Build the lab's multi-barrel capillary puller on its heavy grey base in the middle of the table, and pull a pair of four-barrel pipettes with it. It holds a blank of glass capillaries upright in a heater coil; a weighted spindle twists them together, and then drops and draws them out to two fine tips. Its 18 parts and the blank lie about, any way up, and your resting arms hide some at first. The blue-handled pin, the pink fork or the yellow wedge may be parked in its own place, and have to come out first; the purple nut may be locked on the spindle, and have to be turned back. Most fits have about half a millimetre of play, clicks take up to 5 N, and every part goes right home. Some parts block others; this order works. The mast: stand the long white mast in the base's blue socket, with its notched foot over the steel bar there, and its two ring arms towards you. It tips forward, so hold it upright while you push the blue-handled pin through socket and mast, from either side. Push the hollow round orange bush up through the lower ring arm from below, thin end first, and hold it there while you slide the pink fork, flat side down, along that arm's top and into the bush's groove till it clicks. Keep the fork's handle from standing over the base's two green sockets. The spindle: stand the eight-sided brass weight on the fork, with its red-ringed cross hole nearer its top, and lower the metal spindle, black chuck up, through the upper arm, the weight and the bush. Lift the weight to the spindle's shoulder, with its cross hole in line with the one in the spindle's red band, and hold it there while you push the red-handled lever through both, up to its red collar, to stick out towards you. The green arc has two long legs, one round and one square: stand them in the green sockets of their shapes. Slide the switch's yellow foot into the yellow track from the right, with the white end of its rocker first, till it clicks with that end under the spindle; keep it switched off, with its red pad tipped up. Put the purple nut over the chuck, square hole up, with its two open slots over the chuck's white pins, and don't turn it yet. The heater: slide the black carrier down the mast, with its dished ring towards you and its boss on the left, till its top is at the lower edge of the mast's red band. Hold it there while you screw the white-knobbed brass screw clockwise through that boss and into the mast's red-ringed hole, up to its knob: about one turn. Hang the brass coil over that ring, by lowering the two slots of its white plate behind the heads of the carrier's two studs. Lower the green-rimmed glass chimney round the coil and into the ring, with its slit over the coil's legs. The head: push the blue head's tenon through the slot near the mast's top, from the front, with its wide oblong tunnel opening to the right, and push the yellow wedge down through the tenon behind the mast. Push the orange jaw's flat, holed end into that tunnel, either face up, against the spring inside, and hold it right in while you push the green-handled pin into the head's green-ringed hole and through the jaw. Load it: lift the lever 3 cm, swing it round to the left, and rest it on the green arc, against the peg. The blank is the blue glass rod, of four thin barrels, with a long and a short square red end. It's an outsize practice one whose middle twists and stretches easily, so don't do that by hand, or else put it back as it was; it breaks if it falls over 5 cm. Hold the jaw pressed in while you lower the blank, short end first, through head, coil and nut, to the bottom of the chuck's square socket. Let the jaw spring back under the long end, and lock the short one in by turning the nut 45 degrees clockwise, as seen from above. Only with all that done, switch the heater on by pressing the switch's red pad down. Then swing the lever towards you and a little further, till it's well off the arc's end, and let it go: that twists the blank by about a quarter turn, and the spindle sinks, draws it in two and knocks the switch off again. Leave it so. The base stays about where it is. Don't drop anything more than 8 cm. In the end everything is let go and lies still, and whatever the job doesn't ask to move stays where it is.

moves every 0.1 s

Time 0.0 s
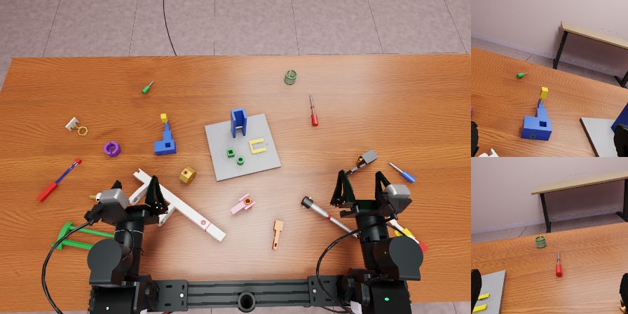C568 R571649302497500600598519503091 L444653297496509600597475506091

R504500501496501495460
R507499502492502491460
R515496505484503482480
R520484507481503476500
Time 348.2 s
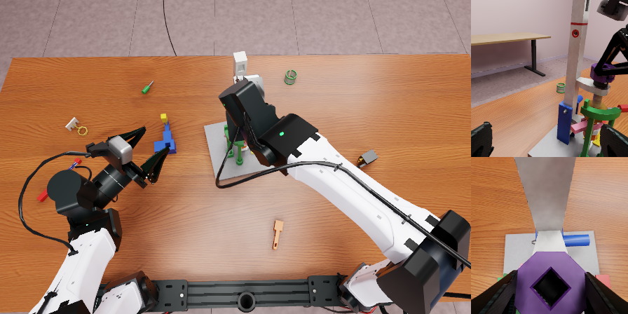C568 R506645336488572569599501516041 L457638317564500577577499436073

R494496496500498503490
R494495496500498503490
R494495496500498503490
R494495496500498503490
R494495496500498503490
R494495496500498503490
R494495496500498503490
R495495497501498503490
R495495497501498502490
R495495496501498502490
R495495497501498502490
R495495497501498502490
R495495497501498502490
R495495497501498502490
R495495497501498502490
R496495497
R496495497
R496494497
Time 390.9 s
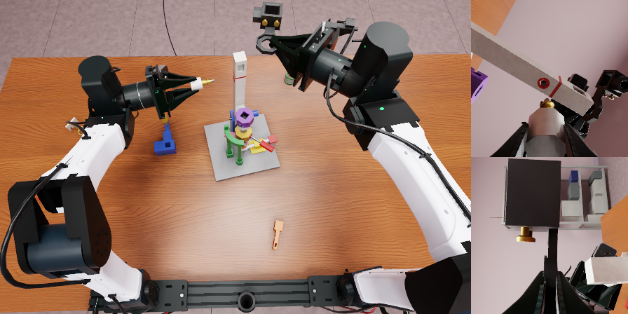C568 R515599347417505555504600496008 L480629344596501526487415551023

R461495458505462503494 L496503496
R472505467504472502494 L496503496
R480517477502480501494 L496504497
R486528485500486500494 L496504497
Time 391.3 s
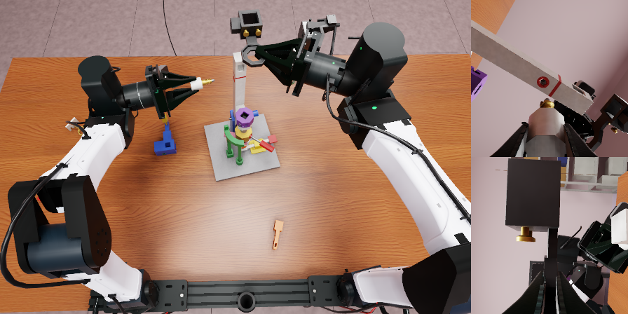C568 R509598339406499535501600504008 L480628344597501526487415552023

R489538491497490499494 L496504497
R490532494497492499494 L496504497
R491522495498494499494 L496504497
R492514495499494499494 L497503497
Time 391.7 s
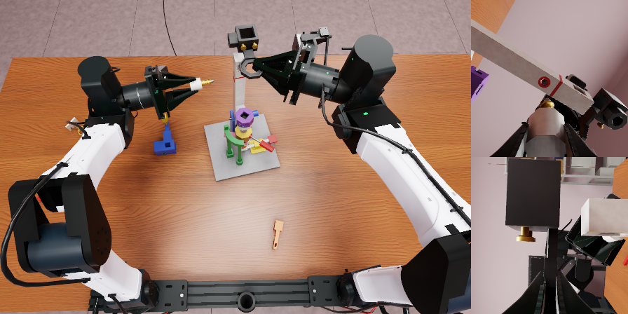C568 R508604339405501532501600502008 L480629344597501525487415552023

R492511495500495499494 L497503497
R492511495500495499494 L498503497
R492511495500495499494 L497502497
R492511495500495499494 L498502497
R492511495500495499494 L498503497
R494510496500496499494 L497503498
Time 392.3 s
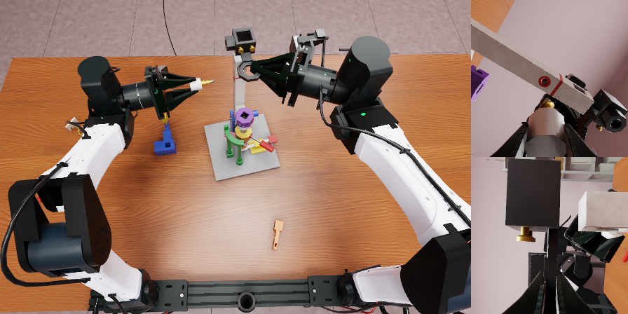C568 R507605338405501530501600501008 L480629344597501525487415552023

R496507498500497499494 L497503498
R498503499 L497503498
L498503498
L498503498
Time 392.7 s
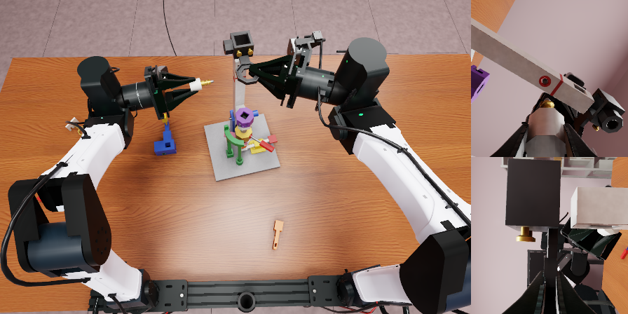C568 R507606337404501528502600501008 L480629344597501525487415552023

L498502498
L498502498
L498502498
L498502498
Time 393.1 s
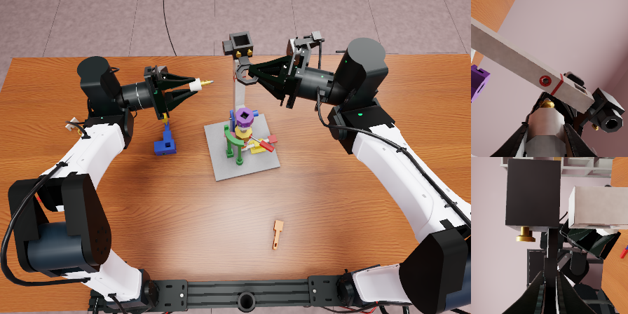C568 R506607337404502528502600501008 L479629344597501525488415552023

L499502498
L499502498
L500502499
L500502499
L500502499
L500502499
L500502499
L500502499
R499502499 L500502499
R498505497501499500494 L500502499
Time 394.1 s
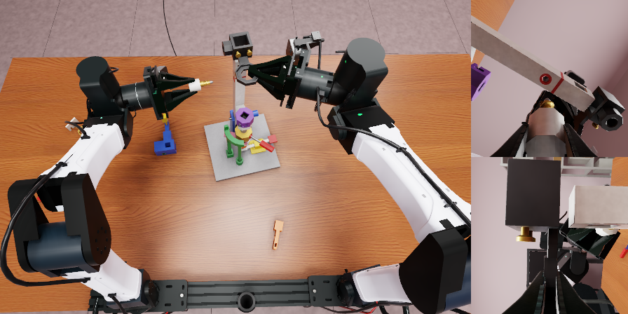C568 R506607337404501528502600502008 L479629343597501524488415551023

R498507498 L500502500
R499510498 L500502500
R500510499 L500502500
R500508499 L500502500
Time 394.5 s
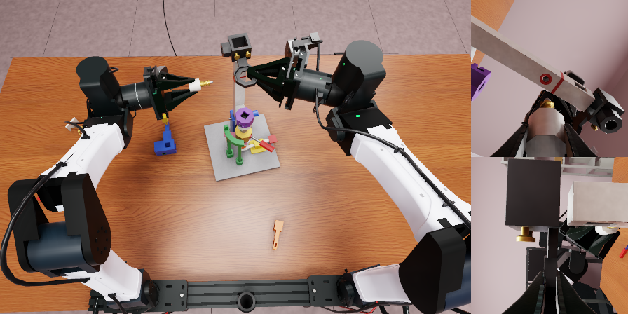C568 R506608337404501527502600503008 L479629343597501524488415551023

R500506500 L500502499
R500505500
R500505500
R501505499
R501504499
R501505499
R501505499
R501504499
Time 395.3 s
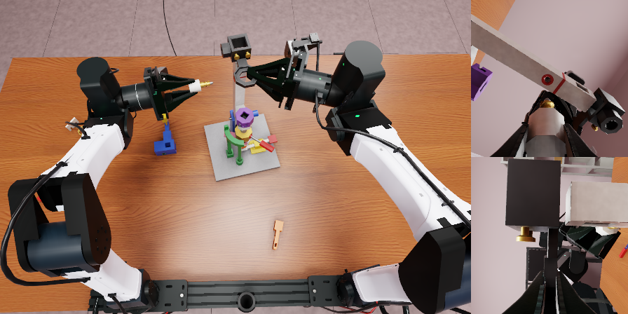C568 R506608337404501527502600503008 L479629343597501524488415552023

R500504499
R501504499
R501505499
R501504499
R501504499
R501504499
R501504499
R501504500
R500503500
R500502500
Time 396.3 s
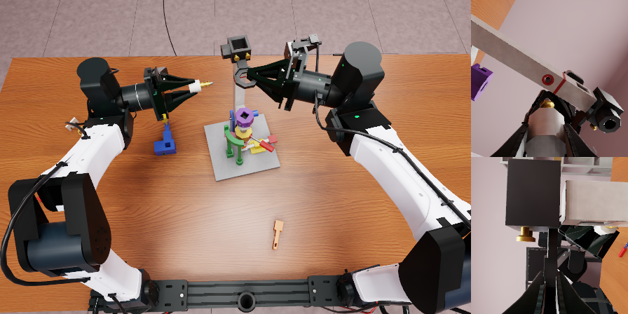C568 R506609337404501527502600502008 L479630343597501524488415552023

hold
hold
hold
R501502500
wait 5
R502501500
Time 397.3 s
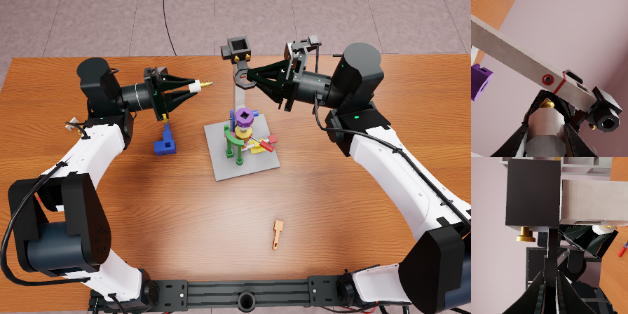C568 R506609337404501527502600502008 L479630343597501524488415552023

R502503500
R502505501
R502506501
R501509501498500500494
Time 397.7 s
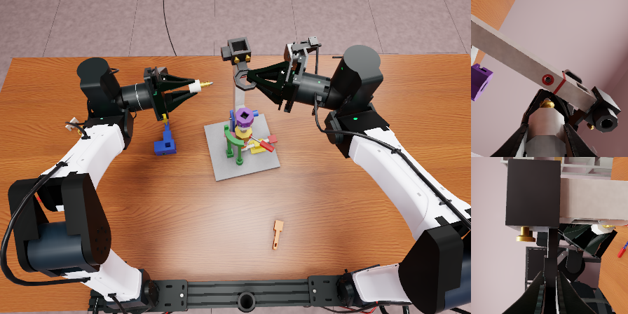C568 R506610336404501527502600504008 L479630343597501524488415552023

R501509501
R501512502497500500494
R502514502496501499494
R501516502495501499494
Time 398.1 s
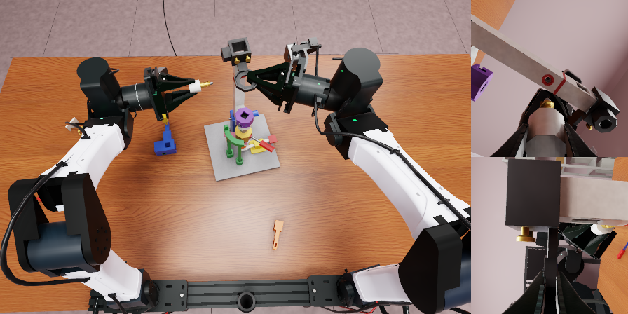C568 R506610336404500527501600506008 L479630343597501524488415552023

R501517502495500499494
R501520502494500499494
R501522502494500499494
R501524503493500499494
